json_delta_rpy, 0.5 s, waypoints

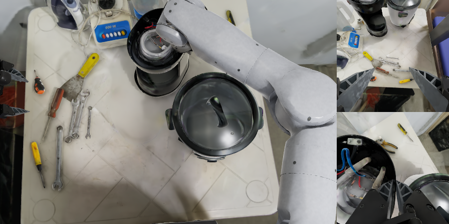R 545 -66 254, 18 -12 -98, -51 -86 1, 3. L 415 365 298, 4 -47 -88, -100 -8 0, 82. Camera 95 10 1150, 29 -2 -96, -6 -100 0

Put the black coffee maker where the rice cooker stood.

{"right": {"position": {"x": 3.7, "y": 2.4, "z": 7.2}, "rotation": {"roll": 0.5, "pitch": -0.8, "yaw": 0.0}, "grip": 0.00}, "left": {"grip": 1.00}}
